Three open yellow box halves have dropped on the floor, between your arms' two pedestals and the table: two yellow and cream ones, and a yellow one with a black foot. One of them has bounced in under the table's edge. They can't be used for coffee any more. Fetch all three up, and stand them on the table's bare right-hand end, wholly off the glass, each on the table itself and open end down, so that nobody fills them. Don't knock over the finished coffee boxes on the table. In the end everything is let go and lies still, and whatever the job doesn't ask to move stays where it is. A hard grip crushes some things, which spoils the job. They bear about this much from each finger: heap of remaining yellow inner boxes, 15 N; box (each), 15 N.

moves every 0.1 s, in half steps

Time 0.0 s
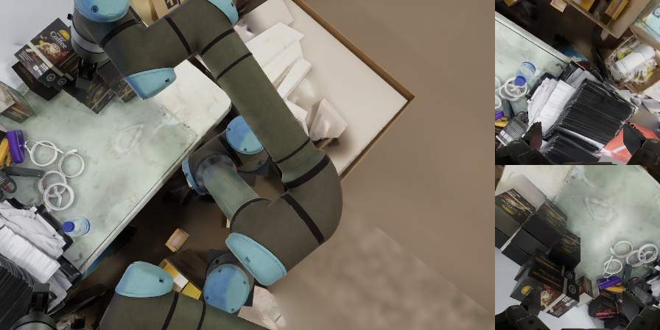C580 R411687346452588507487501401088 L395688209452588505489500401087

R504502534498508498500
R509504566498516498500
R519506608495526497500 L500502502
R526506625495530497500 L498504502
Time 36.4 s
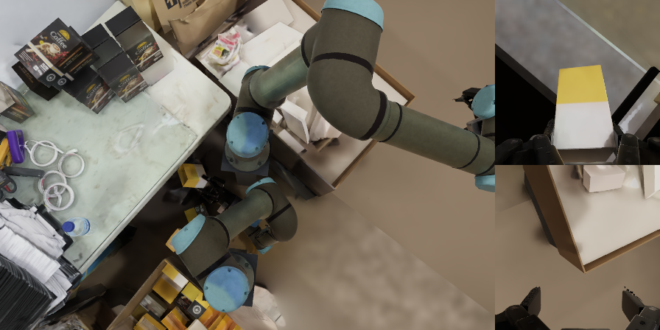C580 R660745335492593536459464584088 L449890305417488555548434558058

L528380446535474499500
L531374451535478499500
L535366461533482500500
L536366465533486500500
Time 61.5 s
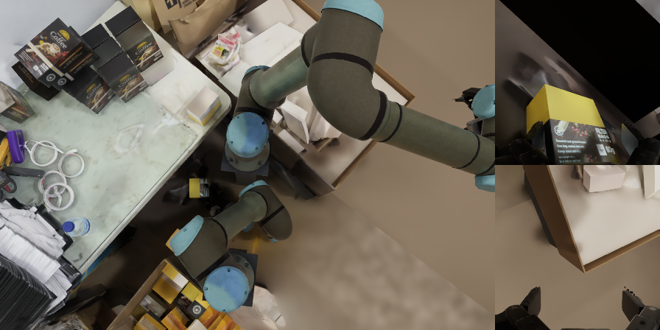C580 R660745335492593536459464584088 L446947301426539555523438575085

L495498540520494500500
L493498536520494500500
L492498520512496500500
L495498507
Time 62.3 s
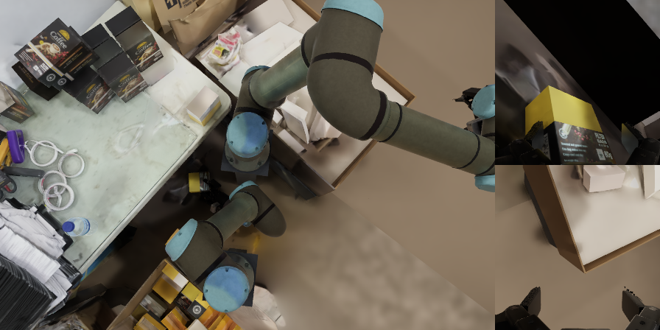C580 R660745335492593536459464584088 L444947306424533556520430569085

hold
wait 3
L500490492
L501478482
L487454474503500506500
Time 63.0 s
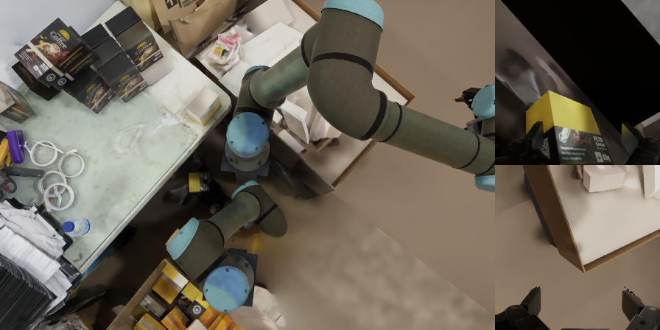C580 R660745335492593536459464584088 L444944304424533556521430568085

L470438473506500511500
L454406484514504522500
L450386495520508529500
L466368515525516534500
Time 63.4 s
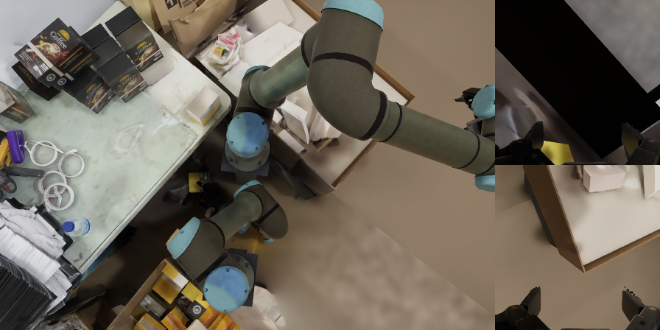C580 R660745335492593536459464584088 L438929302422519560530428562085

L481366526525524534500
L505376538522532530500
L516388542520534529500
L531410547515534524500
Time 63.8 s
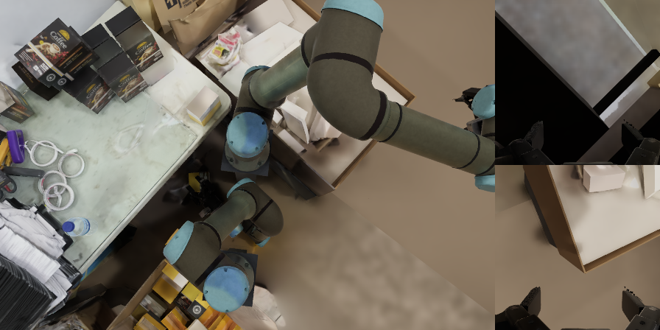C580 R660745335492593536459464584088 L438904309436492576557429541085

L531426545510534518500
L527454544500530510500
L518468541494526503500
L507490546491520494500
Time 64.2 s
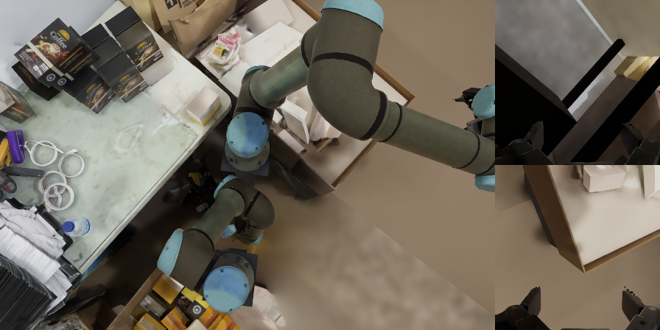C580 R660745335492593536459464584088 L442895317452488587568433529085

L497502547488518488500
L485526538482514481500
L479538527479512478500
L474568505471508467500
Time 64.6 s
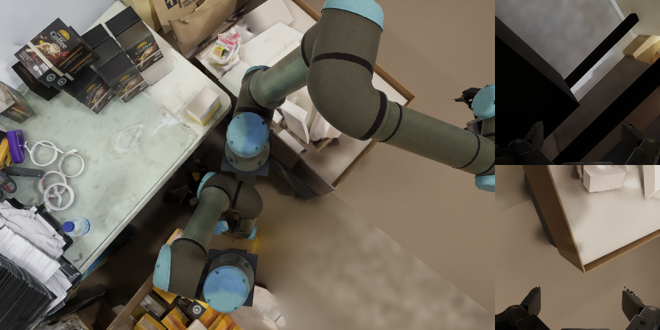C580 R660745335492593536459464584088 L440900323460504591562428531085

L472590493463508458500
L483610477457506447500
L494614471458504441500
L517608462460500439500
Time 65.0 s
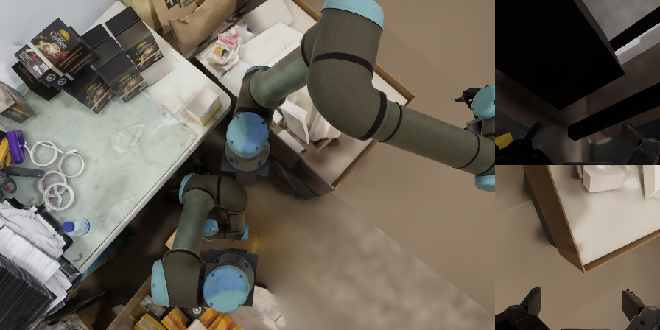C580 R660745335492593536459464584088 L437918320469536588542422547085

L525598459460496441500
L543588451461496444500
L551584445460496449500
L557572448463498456500
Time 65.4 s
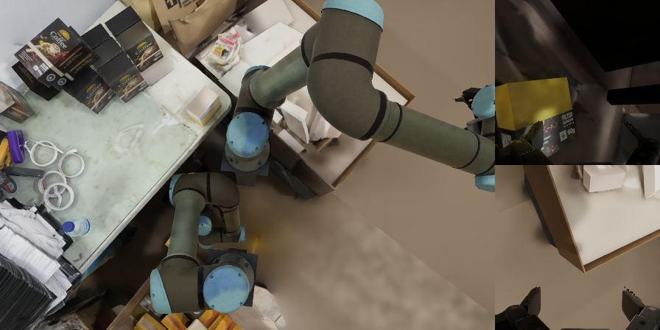C580 R660745335492593536459464584088 L446937310488568572510429569085

L555562457468498463500
L544548475479500476500
L537542489484500483500
L520524498492502491500
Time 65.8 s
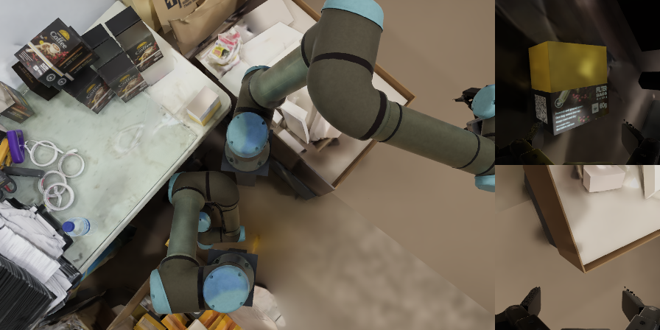C580 R660745335492593536459464584088 L454946306500579562499438579085

L509510496
hold
hold
hold
L498514502
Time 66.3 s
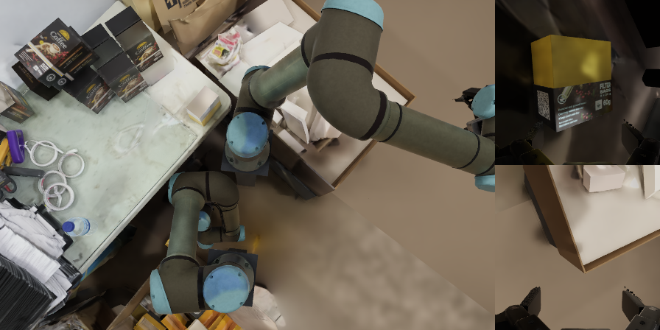C580 R660745335492593536459464584088 L454947306501579561499439579085

L499530504
L499528518502498500500
L499516529506498499500
L506504540508498498500
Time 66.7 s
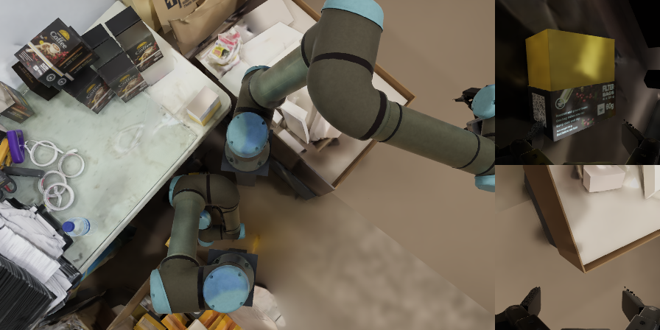C580 R660745335492593536459464584088 L454950309501578563498437578085

L513502538510498498500
L516498540510498498500
L512496540510498498500
L508496541508496498500
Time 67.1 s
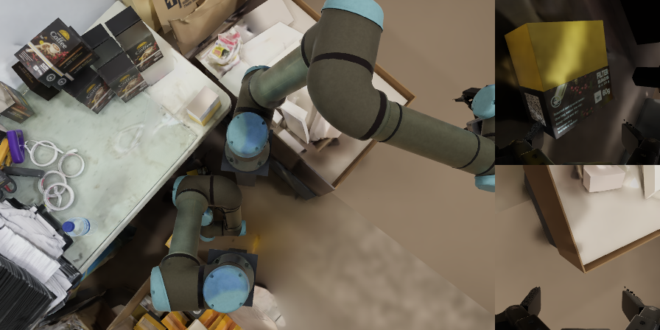C580 R660745335492593536459464584088 L456950318501573568496432573085

L506498542508496498500
L502500542506494499500
L500500543506494501500
L496498542506494501500
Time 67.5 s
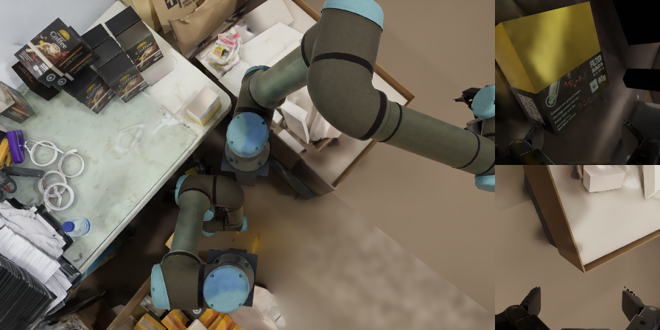C580 R660745335492593536459464584088 L457950324499571570493430571085

L494498544507494503500
L488500541504492501500
L487500539505490503500
L483498540505490503500
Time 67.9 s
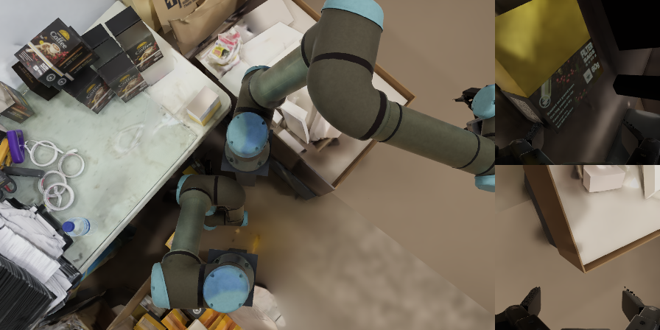C580 R660745335492593536459464584088 L455949332495568573491427568085

L481498540505490505500
L478500535503490504500
L478500533503490504500
L487502519
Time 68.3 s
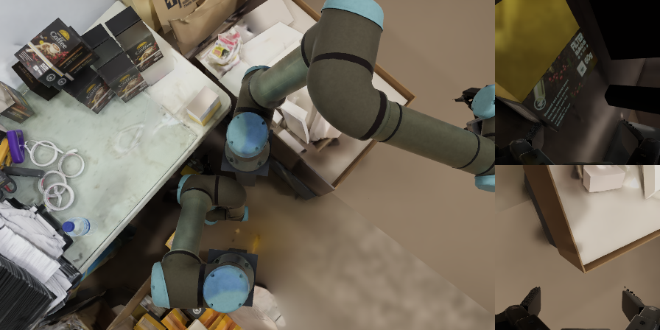C580 R660745335492593536459464584088 L451949339488566574489425565085

L494500509
hold
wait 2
L504492479503510507500
L510484457505520515500
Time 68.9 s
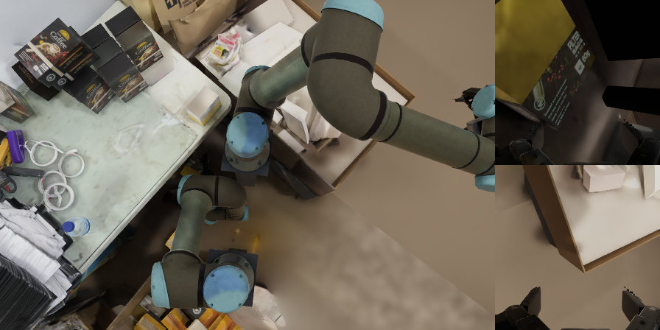C580 R660745335492593536459464584088 L451949339488565575490424565085

L511478439507526525500
L506478436507526527500
L498480435508526531500
L491482434506526533500
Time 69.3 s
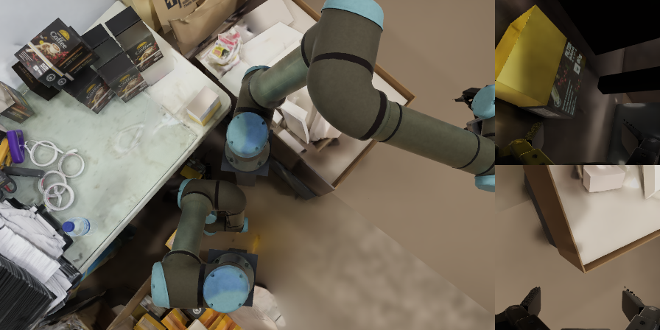C580 R660745335492593536459464584088 L452944327490559580517422560085

L482486436505522536500
L475488436505520536500
L466494441503520538500
L463496446501520538500
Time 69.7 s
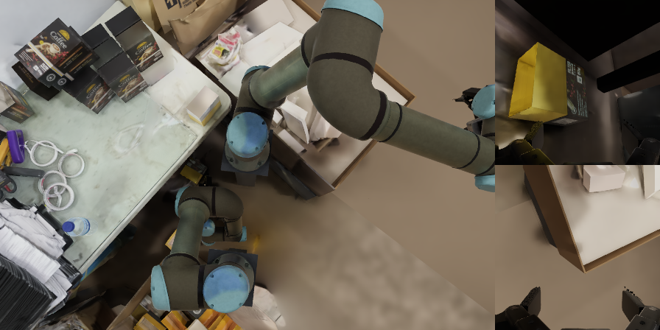C580 R660745335492593536459464584088 L447942315488554583543428554085

L461504465501518535500
L461508479500516533500
L461516508499516529500
L462522526497516529500
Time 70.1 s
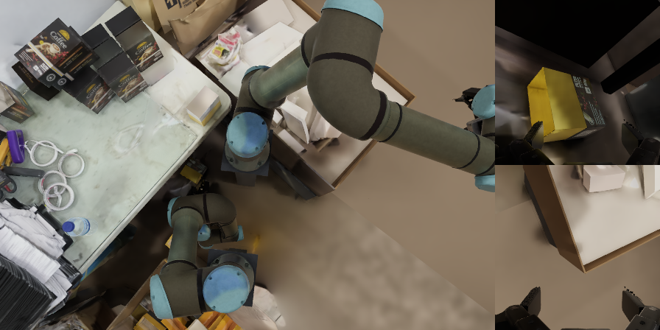C580 R660745335492593536459464584088 L440944313486552584563439548085

L468522537498514521500
L476520533497510517500
L487510519500504508500
L495504507
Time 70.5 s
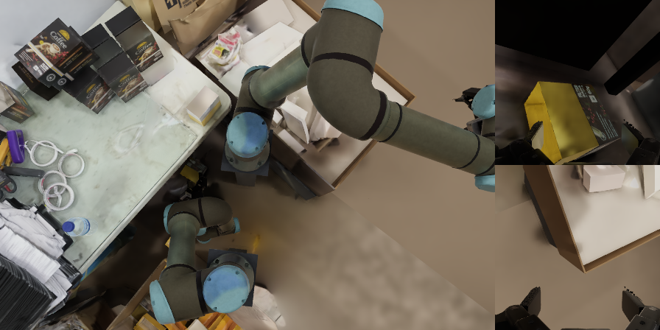C580 R660745335492593536459464584088 L436947318486551585571446545085

hold
hold
hold
L496508513
L495514525
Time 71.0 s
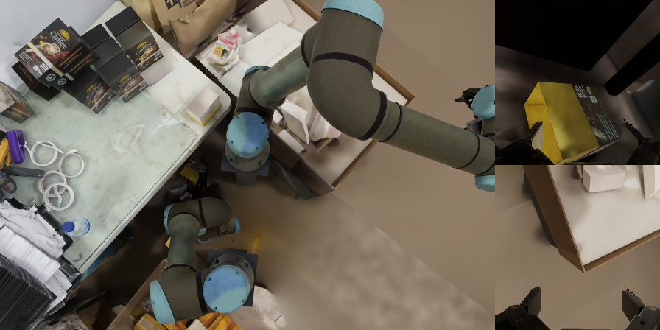C580 R660745335492593536459464584088 L436948319486551585571445545085

L494520534
L496522533
L497520529
L497518525
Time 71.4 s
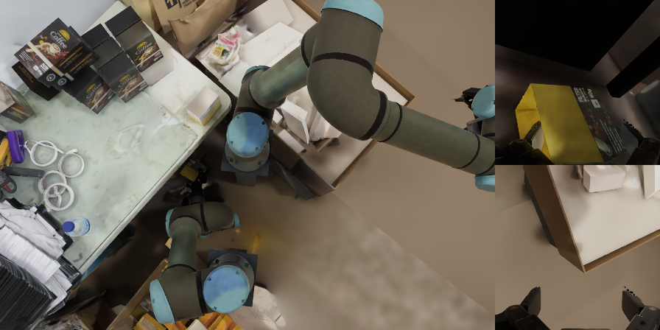C580 R660745335492593536459464584088 L435951325486551585571445545085

L499500515
L502486508500502500500
L505472507505504503500
L509468517507508505500
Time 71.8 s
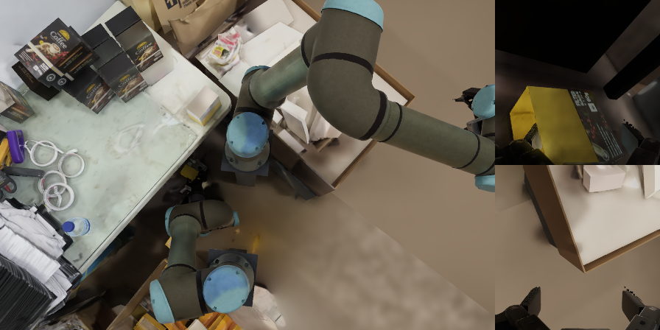C580 R660745335492593536459464584088 L435949327487550586572446543085

L514468520508508509500
L516470521508510509500
L521470526507512513500
L524470528505514513500
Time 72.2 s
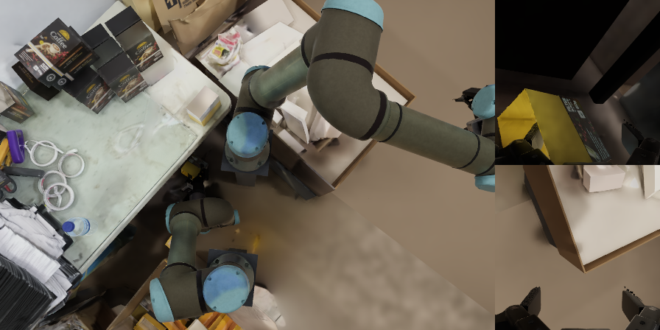C580 R660745335492593536459464584088 L438943331489545589578449535085

L528472531501516518500
L527476534500516520500
L531486535497518527500
L533492534494520530500
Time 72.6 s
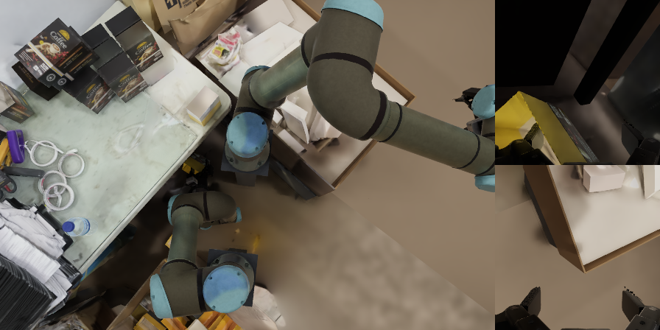C580 R660745335492593536459464584088 L444940337493545589588461527085

L537500532488524535500
L537502532485528538500
L530498529488524533500
L523492526495518525500
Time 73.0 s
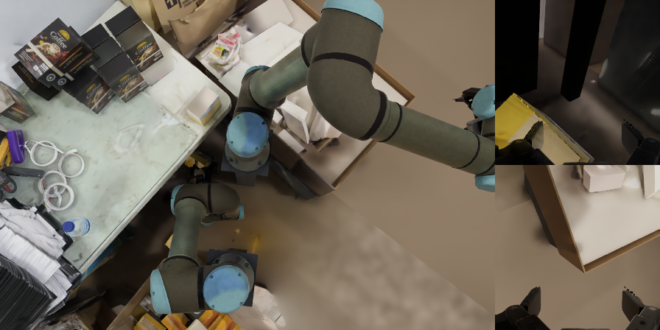C580 R660745335492593536459464584088 L450940342496550586597483514085

L517476515503508516500
L514466510511502512500
L513458493512498508500
L513462483512498508500
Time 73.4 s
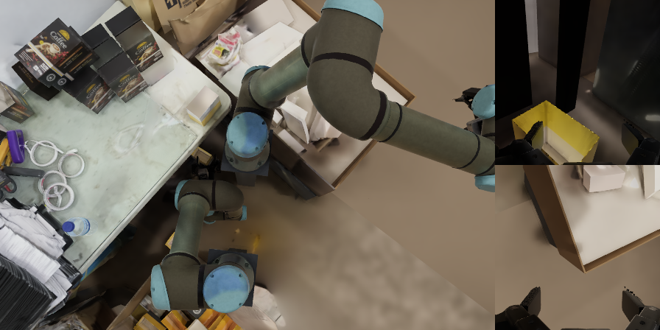C580 R660745335492593536459464584088 L453934342494545589599490512085

L522476457505502507500
L529484448502504508500
L534514432487508507500
L534534434475508507500
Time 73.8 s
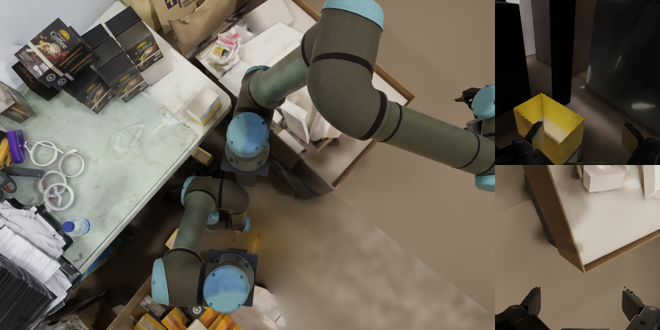C580 R660745335492593536459464584088 L458933332495547588599494509085

L531556451469510506500
L528562468471508506500
L521560484476508503500
L520554486480506502500
